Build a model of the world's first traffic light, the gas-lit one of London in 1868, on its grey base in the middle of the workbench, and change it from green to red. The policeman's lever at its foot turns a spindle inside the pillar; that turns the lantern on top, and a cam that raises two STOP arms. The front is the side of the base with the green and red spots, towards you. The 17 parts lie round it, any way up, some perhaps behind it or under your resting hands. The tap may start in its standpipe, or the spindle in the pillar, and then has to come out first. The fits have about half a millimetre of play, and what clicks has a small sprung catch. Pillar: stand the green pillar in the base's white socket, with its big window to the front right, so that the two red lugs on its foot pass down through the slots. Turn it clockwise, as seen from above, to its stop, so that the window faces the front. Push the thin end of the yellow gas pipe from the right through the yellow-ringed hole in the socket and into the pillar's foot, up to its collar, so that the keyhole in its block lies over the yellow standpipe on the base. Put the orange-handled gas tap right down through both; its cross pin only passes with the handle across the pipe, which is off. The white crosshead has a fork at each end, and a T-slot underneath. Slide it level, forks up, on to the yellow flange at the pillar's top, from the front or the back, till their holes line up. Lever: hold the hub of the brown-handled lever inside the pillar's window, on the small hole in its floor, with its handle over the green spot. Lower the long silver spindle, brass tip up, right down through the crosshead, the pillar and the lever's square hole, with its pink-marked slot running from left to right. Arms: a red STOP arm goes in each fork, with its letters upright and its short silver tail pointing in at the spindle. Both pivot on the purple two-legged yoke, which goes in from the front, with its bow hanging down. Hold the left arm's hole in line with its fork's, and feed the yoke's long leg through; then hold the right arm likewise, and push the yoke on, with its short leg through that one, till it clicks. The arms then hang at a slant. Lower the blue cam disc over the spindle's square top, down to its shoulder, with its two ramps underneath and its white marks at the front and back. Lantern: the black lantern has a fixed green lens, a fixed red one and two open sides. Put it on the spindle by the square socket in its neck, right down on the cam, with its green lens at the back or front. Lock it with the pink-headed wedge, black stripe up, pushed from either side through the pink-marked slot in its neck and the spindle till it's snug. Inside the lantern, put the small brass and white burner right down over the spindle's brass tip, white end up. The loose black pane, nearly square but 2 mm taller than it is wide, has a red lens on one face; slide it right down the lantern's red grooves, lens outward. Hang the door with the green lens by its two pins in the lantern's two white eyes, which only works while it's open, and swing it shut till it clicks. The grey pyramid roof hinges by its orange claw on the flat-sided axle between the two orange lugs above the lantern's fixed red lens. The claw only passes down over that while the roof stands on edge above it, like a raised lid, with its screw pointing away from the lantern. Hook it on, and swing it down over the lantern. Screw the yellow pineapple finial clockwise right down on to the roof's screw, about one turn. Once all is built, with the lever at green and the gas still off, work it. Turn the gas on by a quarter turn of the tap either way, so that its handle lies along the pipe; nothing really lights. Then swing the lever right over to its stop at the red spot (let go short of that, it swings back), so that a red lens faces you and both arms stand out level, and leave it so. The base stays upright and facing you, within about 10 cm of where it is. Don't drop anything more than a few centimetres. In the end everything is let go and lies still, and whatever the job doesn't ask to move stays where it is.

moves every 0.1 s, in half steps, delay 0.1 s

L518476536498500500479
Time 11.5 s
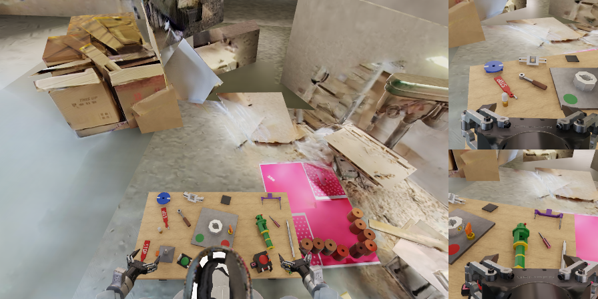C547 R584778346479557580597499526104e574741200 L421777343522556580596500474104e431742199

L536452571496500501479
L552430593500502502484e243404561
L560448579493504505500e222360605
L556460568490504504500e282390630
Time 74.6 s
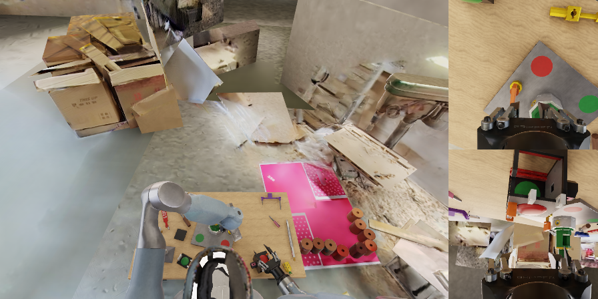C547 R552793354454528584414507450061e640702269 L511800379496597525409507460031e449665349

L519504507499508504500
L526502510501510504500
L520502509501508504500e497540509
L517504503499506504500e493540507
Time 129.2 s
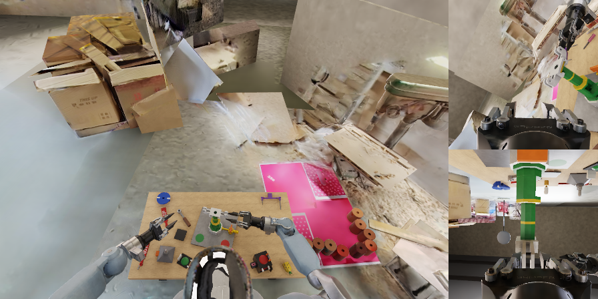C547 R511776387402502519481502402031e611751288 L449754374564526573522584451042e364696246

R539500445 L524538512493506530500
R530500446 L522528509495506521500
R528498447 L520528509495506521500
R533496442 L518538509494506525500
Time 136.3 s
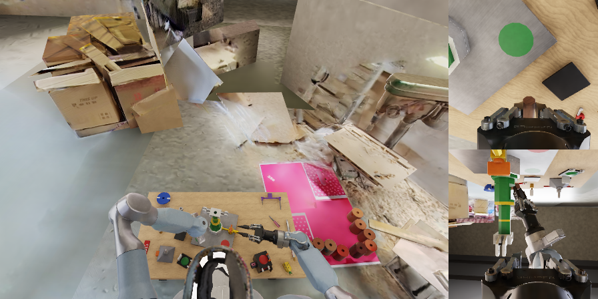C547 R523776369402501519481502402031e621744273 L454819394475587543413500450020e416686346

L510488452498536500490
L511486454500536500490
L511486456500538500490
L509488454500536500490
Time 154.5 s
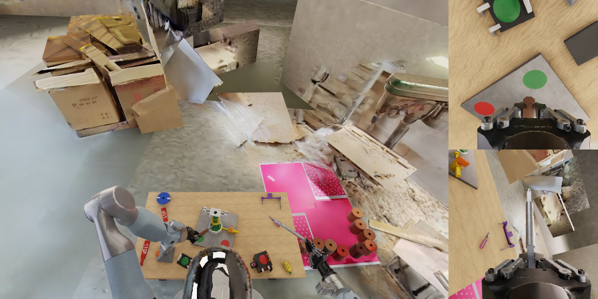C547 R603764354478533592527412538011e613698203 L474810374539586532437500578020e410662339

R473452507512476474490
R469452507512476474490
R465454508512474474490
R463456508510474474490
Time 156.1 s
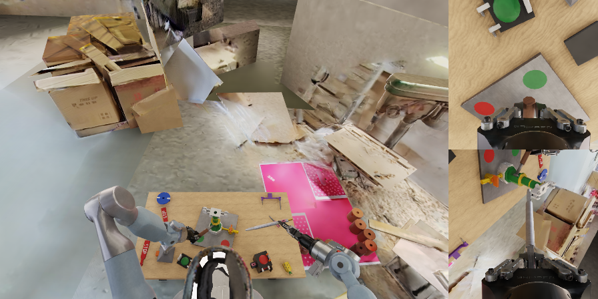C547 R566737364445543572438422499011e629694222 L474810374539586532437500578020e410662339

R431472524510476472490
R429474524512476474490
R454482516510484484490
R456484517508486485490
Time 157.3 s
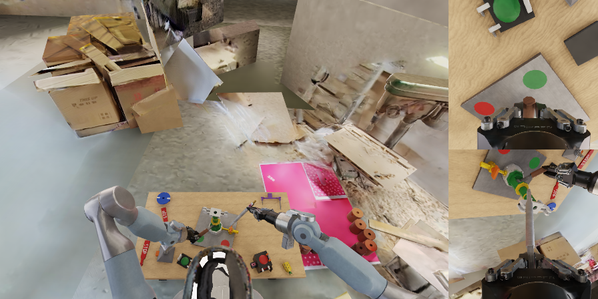C547 R531730376443558558418458461011e641688272 L474810374539586532437500578020e410662339

R442488528509486482490
R440488530509484480490
R442486528509484482490
R442484530509486482490
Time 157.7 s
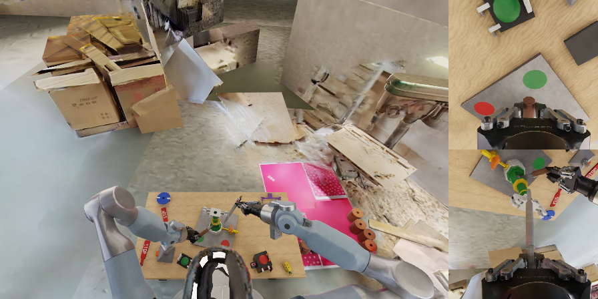C547 R518729381444563554419472449011e637682293 L474810374539586532437500578020e410662339

R438486531509486480490
R442484528509486482490
R448486527507486483490
R454488526508488485490
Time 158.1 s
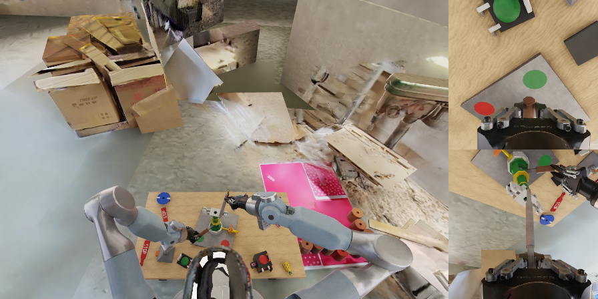C547 R506727386447567552422486439011e629676310 L474810374539586532437500578020e410662339

R462486525508492488490e459454545
R469490519507494491490e464452530
R476492516505494491490
R488494510501496496490
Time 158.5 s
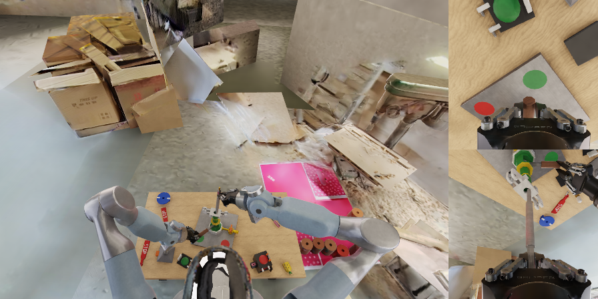C547 R498726389450570551425495434011e621669320 L474810374539586532437500578020e410662339

R491500508502498498490
R491506508503498495490e485474507
R489508506e483470507
R491504508502498498490
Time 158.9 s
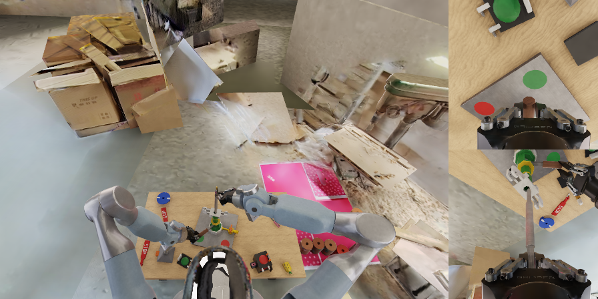C547 R496727390451571551427498432011e618665322 L474810374539586532437500578020e410662339

R493506505502498498490
R493506505
R491508506502498498490e485476505
R495504505e488476502
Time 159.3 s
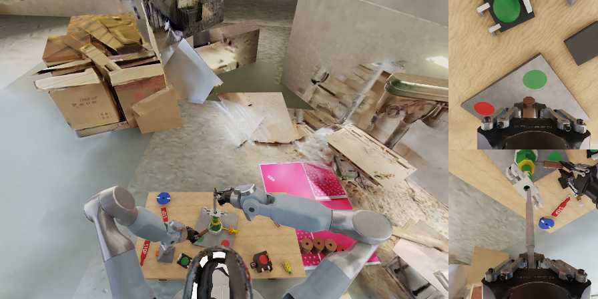C547 R494729391451571551428499431011e616663323 L474810374539586532437500578020e410662339

R501496504
R501496504
R500496502
R500496502
R500496502
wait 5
R500500502500502500490
R503500504
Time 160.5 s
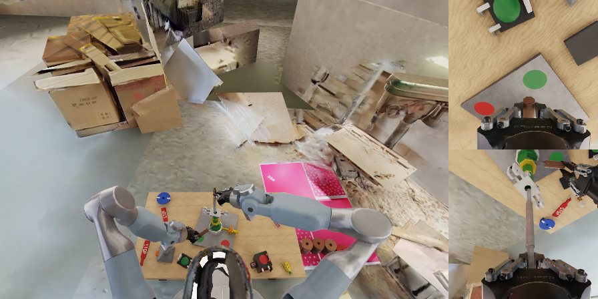C547 R494729392451571551428500431011e615660323 L474810374539586532437500578020e410662339

R503500504500502500490e493482497
R500502502500504500490e492478499
R500508500500506500490
R502512498500506498490
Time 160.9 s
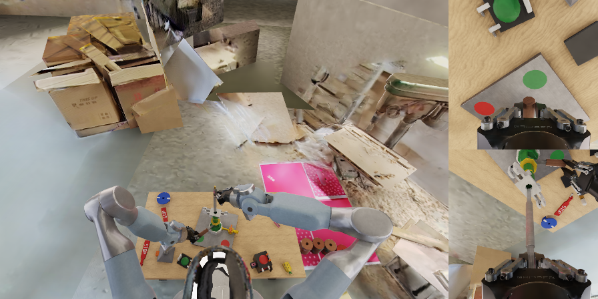C547 R494729393452571552426500433011e614658323 L474810374539586532437500578020e410662339

R499512496500506498490
R499514496500506500490
R499518494500508500490
R499520494498508498490
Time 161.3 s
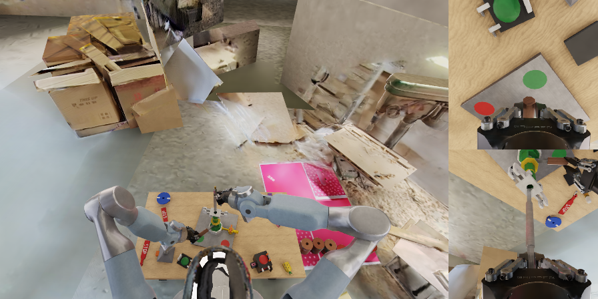C547 R495730393455570555422500437011e613658324 L474810374539586532437500578020e410662339

R497520494498508498490
R500518498500510500490
R499520494498508500490
R499520494498508498490
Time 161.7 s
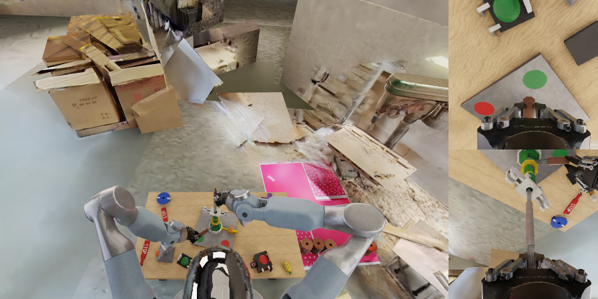C547 R494733393459570558418500443011e610658327 L474810374539586532437500578020e410662339

R501518496500508498490e484492511
R499518494500508500490
R501516496500508500490
R499516496498508498490
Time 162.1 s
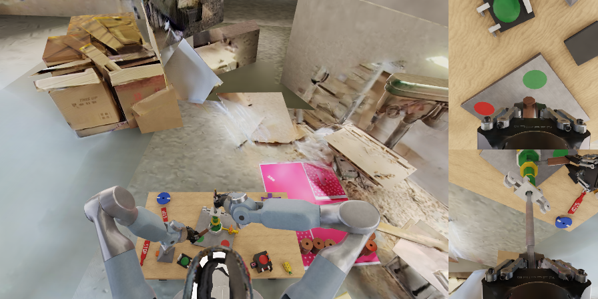C547 R495735393463570561415500448011e607657329 L474810374539586532437500578020e410662339

R499520496498508498490
R500518498500510500490
R501518496500510500490
R499518496500508498490
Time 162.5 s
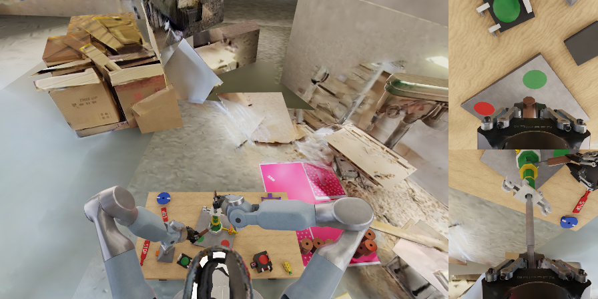C547 R495738393467570563411500454011e604657331 L473810374539586532437500578020e410662339

R499516496498508498490
R499516496498508500490
R500516500500508500490
R500518498500508498490
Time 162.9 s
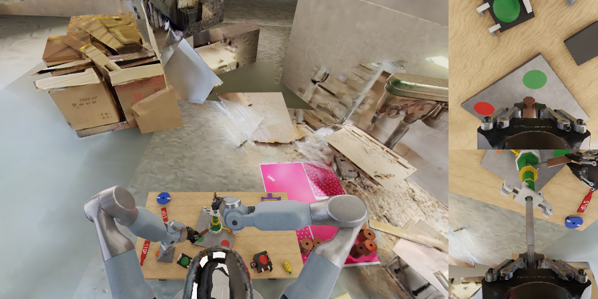C547 R495740393471571565409500459011e601657334 L473810374539586532437500578020e410662339

R499518496500510498490
R502516498500510500490
R502516498498510500490
R502518498498510500490
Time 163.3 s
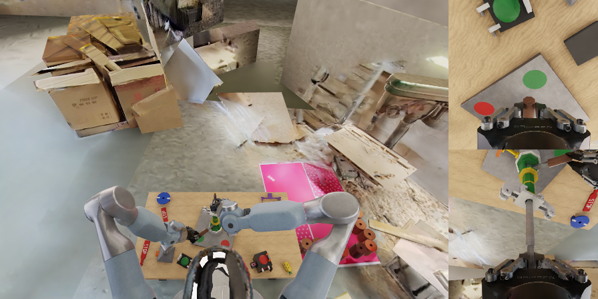C547 R495743393476571567406500466011e597658337 L473810374539586532437500578020e410662339

R498514498500508500490
R500514498500508500490
R500514498500508500490
R500516498498508498490
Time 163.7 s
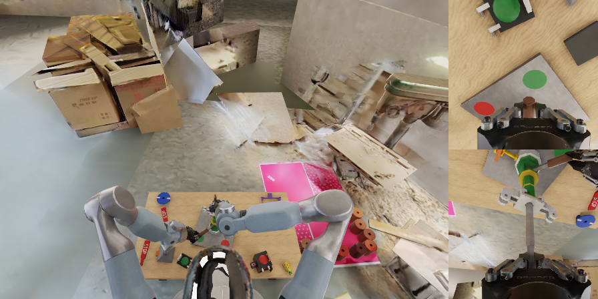C547 R495745393480570568404500472011e594659339 L473810374539586532437500578020e410662339

R500516498498510498490
R500514500500510500490
R500516498500508500490
R500516500500508500490
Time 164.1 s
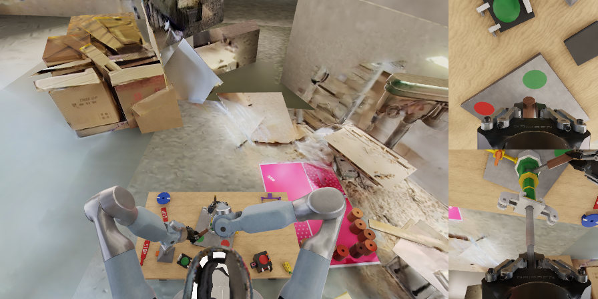C547 R495748392485571569402500479011e590660342 L473810374539586532437500578020e410662339

R500514500500508500490
R500514500500510500490e473492509
R500516498500510500490e469488509
R500514500500508498490
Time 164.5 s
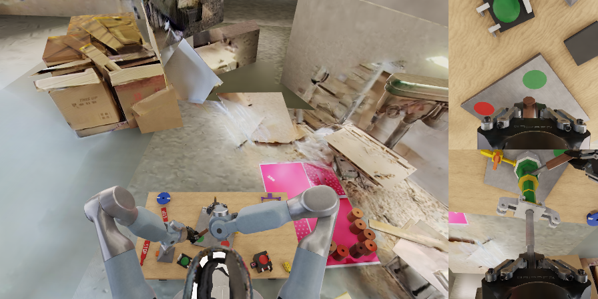C547 R495750392489571570401500485011e586660344 L473810374539586532437500578020e410662339

R500514500500508498490
R500514500500510500490
R500516498500510500490
R500516498498510500490e469490507
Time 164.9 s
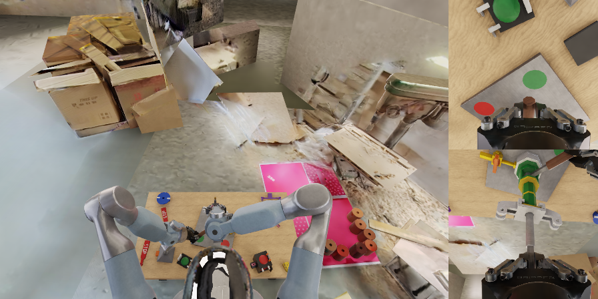C547 R495753393494571571400500492011e580660346 L473810374539586532437500578020e410662339

R500516498498508500490e470486505
R500510502502506498490
R500514500500508498490
R500516500500510500490
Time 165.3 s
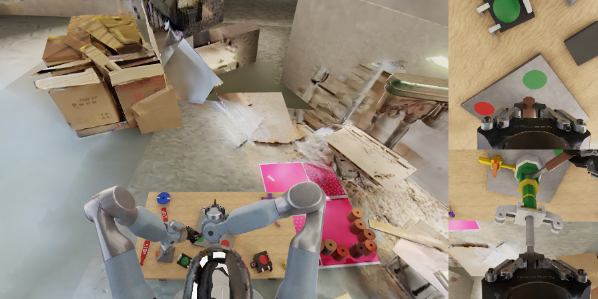C547 R495755392499571571400500498011e575659347 L473810374539586532437500578020e410662339

R500516500500510500490
R500516498500508500490
R500514500500510500490
R500516500500510500490
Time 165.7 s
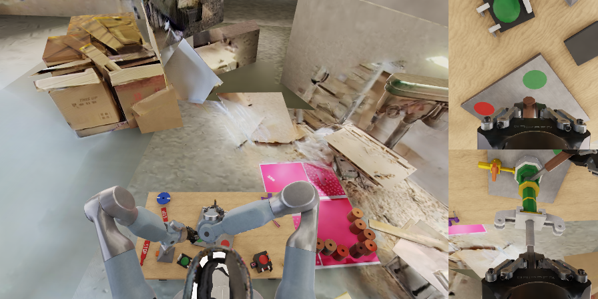C547 R495758393504571571400500505011e571661349 L473810374539586532437500578020e410662339

R500514500500508500490
R500510498
R500504498
hold
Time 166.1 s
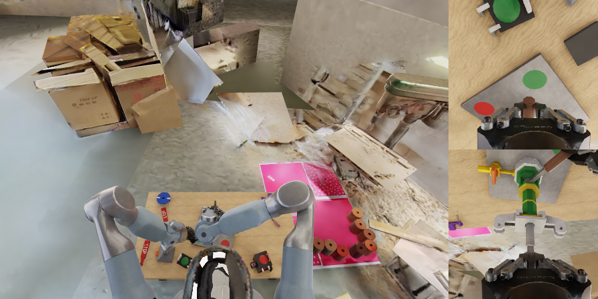C547 R495759393507571571400500509011e568662350 L473810374539586532437500578020e410662339

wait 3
R500508500
R500512500
R500514500
R500514500
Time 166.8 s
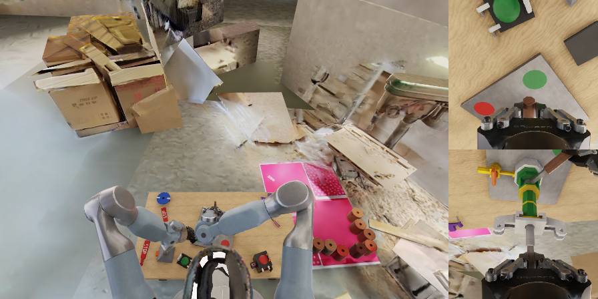C547 R495761392507571570400500510011e568663350 L473810374539586532437500578020e410662339

R500514500
R500514500
R500514500
R498514500
